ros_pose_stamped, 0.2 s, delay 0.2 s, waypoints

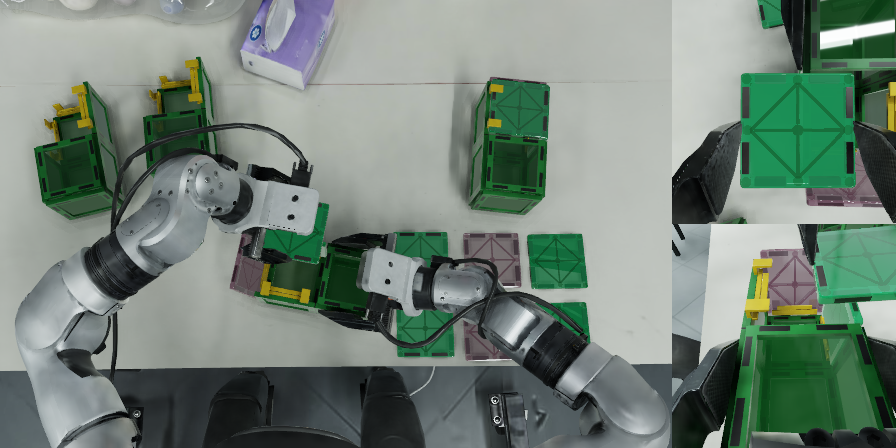R 246 -14 79, 13 90 -42, 99 -14 1, 81. L 299 39 112, -3 -51 -86, -99 15 -6, 70. Camera 123 -20 860, 24 1 -97, 4 -100 0
right_pose: {position: {x: 0.2455, y: -0.0136, z: 0.0786}, orientation: {x: -0.635, y: -0.554, z: -0.410, w: 0.350}}
right_gripper: {position: 0.0809}
left_pose: {position: {x: 0.2986, y: 0.0392, z: 0.1122}, orientation: {x: 0.623, y: -0.735, z: 0.194, w: 0.183}}
left_gripper: {position: 0.0703}

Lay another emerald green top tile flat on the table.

right_pose: {position: {x: 0.2423, y: -0.0171, z: 0.0689}, orientation: {x: -0.651, y: -0.552, z: -0.392, w: 0.345}}
right_gripper: {position: 0.0659}
left_pose: {position: {x: 0.2982, y: 0.0370, z: 0.1161}, orientation: {x: 0.618, y: -0.738, z: 0.194, w: 0.190}}
left_gripper: {position: 0.0604}
